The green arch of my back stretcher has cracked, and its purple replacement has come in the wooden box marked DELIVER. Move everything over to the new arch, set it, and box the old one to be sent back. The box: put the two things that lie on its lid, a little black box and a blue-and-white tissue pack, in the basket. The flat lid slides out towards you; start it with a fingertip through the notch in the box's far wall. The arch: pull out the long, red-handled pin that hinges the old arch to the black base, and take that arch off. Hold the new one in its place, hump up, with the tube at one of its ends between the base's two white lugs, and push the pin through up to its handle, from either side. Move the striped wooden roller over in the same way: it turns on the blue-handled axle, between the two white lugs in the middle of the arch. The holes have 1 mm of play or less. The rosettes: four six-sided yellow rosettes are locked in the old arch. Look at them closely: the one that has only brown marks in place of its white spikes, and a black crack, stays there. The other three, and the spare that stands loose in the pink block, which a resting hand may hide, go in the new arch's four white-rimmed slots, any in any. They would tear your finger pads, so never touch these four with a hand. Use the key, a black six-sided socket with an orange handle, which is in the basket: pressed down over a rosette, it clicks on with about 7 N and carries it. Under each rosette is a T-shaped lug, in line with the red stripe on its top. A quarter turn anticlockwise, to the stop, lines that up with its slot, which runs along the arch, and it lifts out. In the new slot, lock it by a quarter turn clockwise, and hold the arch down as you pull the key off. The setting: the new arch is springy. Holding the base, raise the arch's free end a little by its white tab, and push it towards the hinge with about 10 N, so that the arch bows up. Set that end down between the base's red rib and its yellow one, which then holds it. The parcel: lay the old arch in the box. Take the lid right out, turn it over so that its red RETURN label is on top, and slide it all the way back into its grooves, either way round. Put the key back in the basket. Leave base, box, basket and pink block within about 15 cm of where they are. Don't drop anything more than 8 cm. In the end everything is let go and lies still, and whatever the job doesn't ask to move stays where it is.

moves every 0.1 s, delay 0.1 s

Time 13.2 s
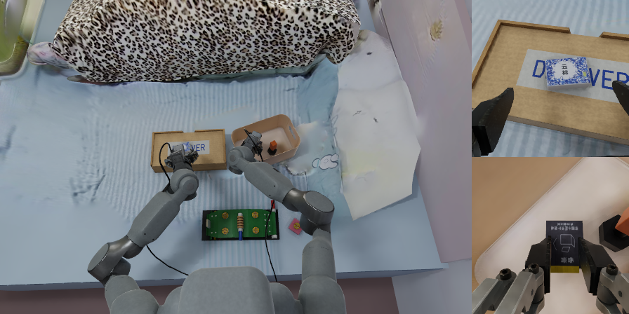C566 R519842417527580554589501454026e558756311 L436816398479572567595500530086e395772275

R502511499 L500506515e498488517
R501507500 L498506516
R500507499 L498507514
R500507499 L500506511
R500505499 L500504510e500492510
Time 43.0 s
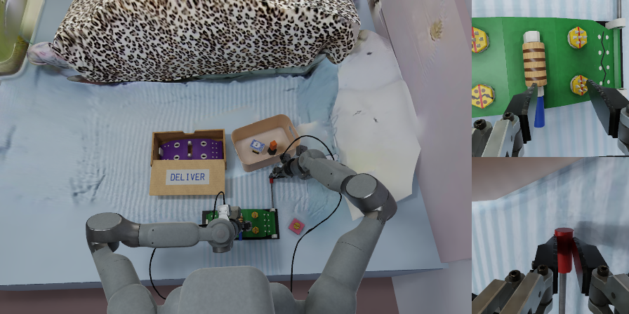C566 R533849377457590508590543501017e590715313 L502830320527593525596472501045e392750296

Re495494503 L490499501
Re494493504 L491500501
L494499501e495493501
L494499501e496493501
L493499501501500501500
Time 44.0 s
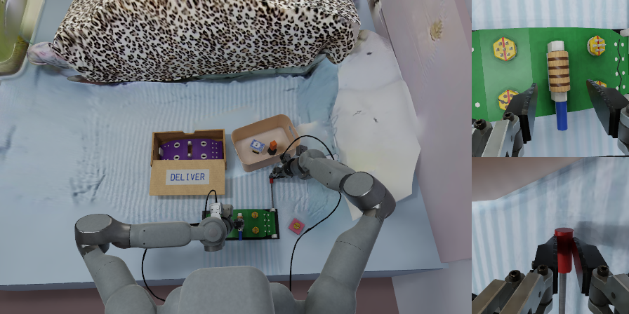C566 R533849377457590508590543501017e588714314 L496830322526593526596473501045e387747294

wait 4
L503509502
L505517505
L503523506
L503524506
L503524506
L503524506
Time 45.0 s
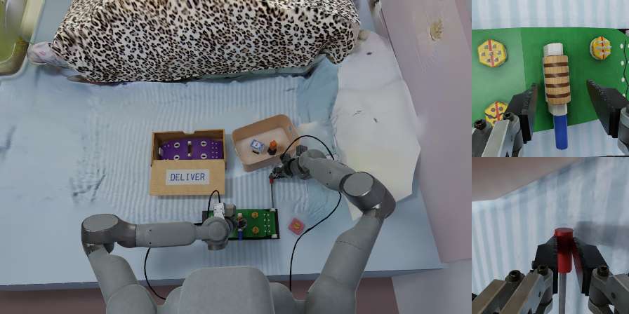C566 R533849377457590508590543501017e588714314 L500839324526593526596473500045e390750295

L500515504499499501460
L498506501499499501460e501506496
L499501501500500500466e499505496
L499501501500500500474
L499501501500499500474
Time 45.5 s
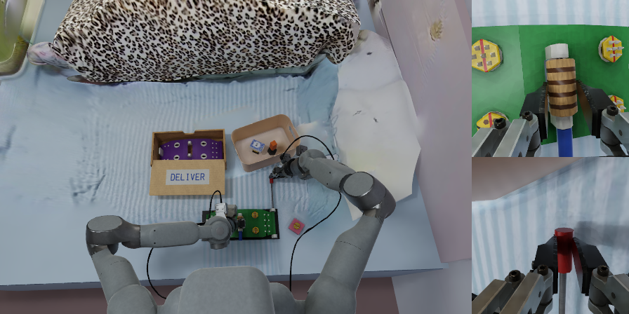C566 R533849377457590508590543501017e588714314 L500843325526593526596473500026e392752294

L499500501500499500474
L499492501
L499485501
L500470502
L502459503
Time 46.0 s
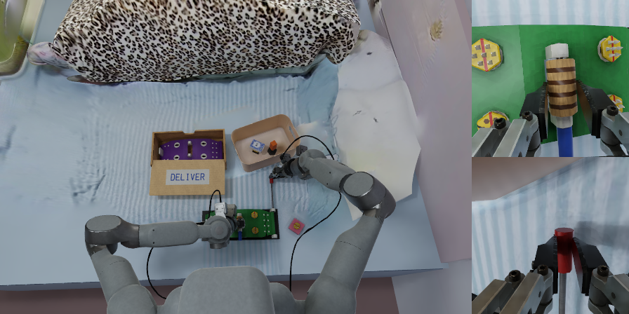C566 R533849377457590508590543501017e588714314 L499838324525594525597474501026e391751294

L503470504
L502487504
L499498502
L500499502
L500498502
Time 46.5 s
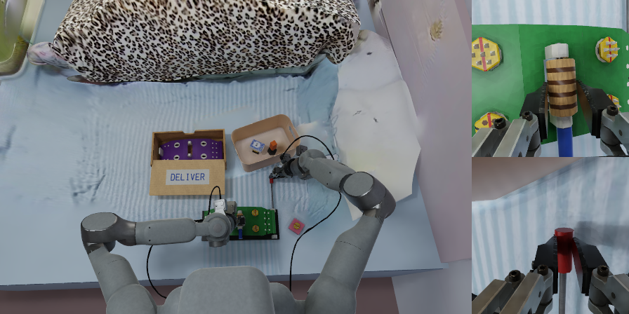C566 R533849377457590508590543501017e588714314 L500831325526593526596473501026e390748296

L500498502
L500498502
L500498502
L500498502
L500499502
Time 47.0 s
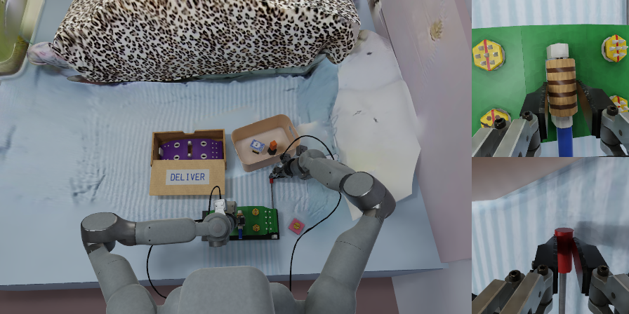C566 R533849377457590508590543501017e588714314 L500831325526593526596473501026e390748295

hold
hold
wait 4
L485499501
L470499501
L462499501
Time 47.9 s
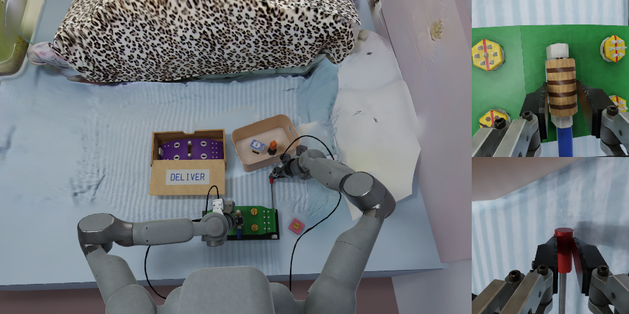C566 R533849377457590508590543501017e588714314 L496830326526593526596473501026e387747294

L479499499
L478500498
L472499497
L460501499e472490470
L478500499e484496480
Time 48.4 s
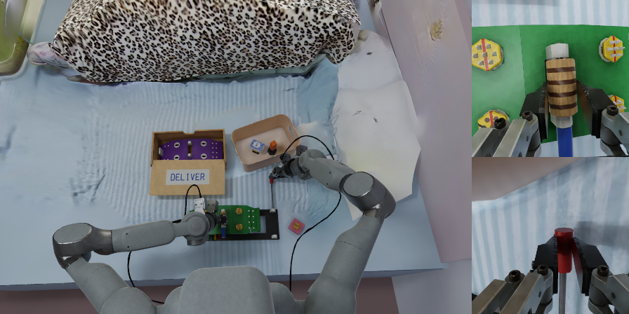C566 R533849377457590508590543501017e588714314 L480830326526593526596473501026e375741284

L479500498
L473498498
L461500501
L477499500
L478499499
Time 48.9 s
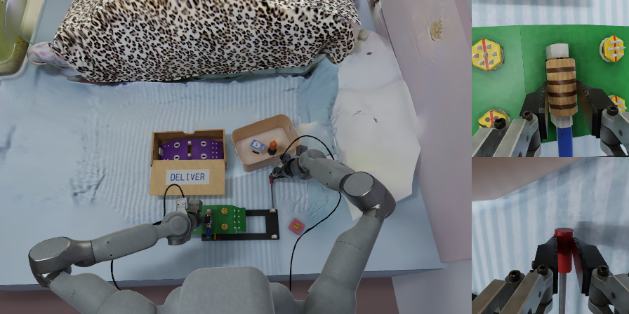C566 R533849377457590508590543501017e588714314 L465830327525593526596474501026e364734272

L473499498
L461500501
L476501500e491494480
L476501500e492494480
L471500499
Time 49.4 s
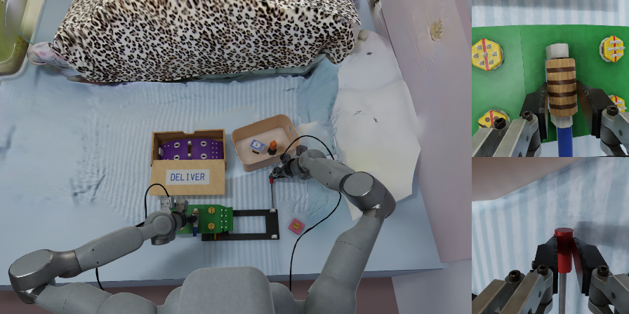C566 R533849377457590508590543501017e588714314 L453829326527593526596473500026e359728262

L460501501
L475501501
L476500501
L471499501
L459500502
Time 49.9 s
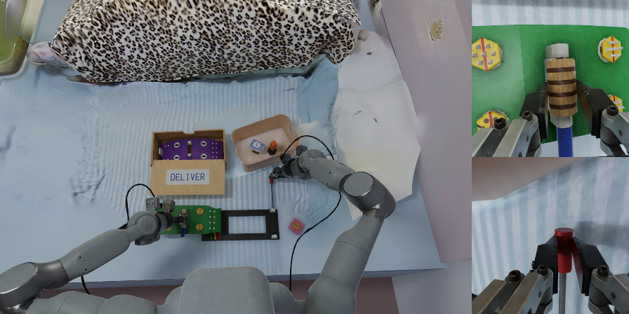C566 R533849377457590508590543501017e588714314 L440829326527593526596473500026e355723253

L474500502
L476500501
L471499501500499500490
L458500502
L474500502
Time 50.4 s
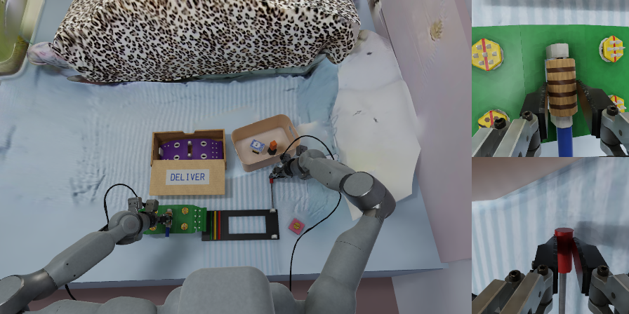C566 R533849377457590508590543501017e588714314 L422829327526593526596473501026e353717244

L477507502
L477512501
L473514498
L486518497
L497520498
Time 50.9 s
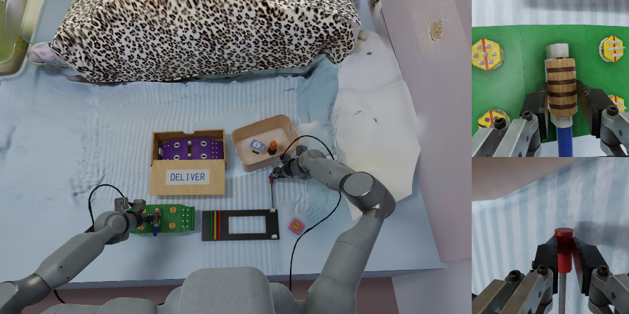C566 R533849377457590508590543501017e588714314 L412834328525593527596474502026e353715241

L501519497
L500516497
L499513498
L500509498
L500507498
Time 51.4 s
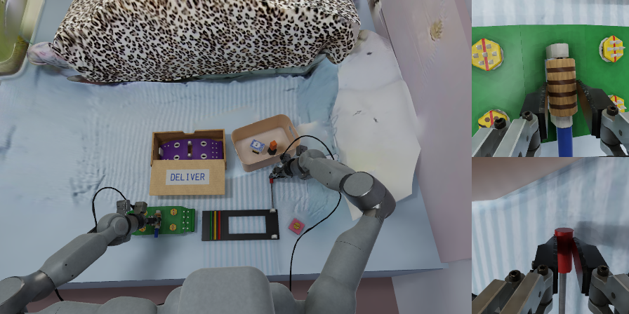C566 R533849377457590508590543501017e588714314 L412840328525593526596474502026e353718244

L500508499
L500510498
L500510498
L500508498
L500505498500500499520
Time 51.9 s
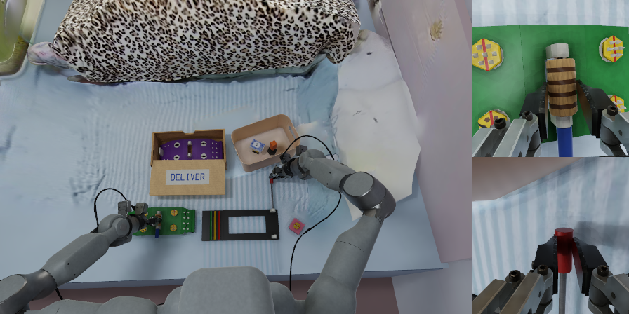C566 R533849377457590508590543501017e588714314 L412844328525593526596474502026e353719245

L500502499500500499520
L499502498499499500517
L498502498499499501506
L499502498
L501502498
